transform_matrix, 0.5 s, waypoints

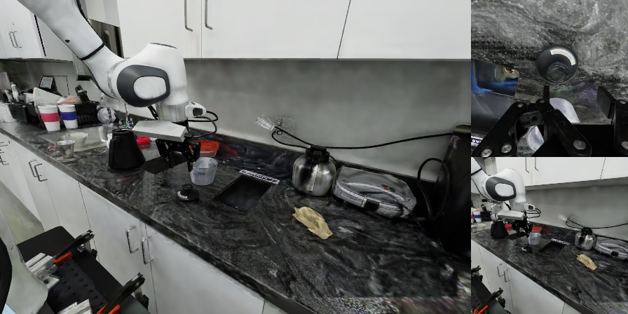R 429 -46 116, 16 4 -99, -29 96 -1, 62. Camera 25 -483 384, 81 47 -36, 52 -85 6
matrix: -0.943 -0.291 0.159 0.429 -0.289 0.957 0.040 -0.046 -0.164 -0.009 -0.986 0.116; gripper: 0.062

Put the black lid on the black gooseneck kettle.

matrix: -0.900 -0.393 0.191 0.445 -0.383 0.920 0.087 -0.060 -0.209 0.005 -0.978 0.095
